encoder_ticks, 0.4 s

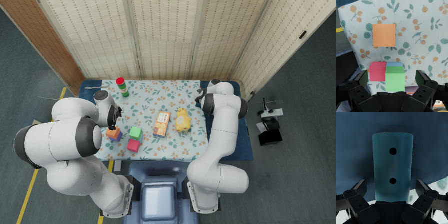R joints -13 67 0 -88 0 154 52, 630 -402 17, 0 0 -100, -94 35 0, 85. L joints -49 -2 52 -159 3 158 -117, 387 267 276, 0 0 -100, 95 -31 0, 85. Camera -92 -26 1340, 45 -3 -89, -4 -100 1
1897,2809,2049,1051,2048,3806,2638,85,1493,2031,2643,243,2083,3842,721,85

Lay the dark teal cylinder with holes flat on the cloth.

1897,2806,2048,1044,2047,3809,2638,85,1493,2031,2643,243,2083,3842,721,85
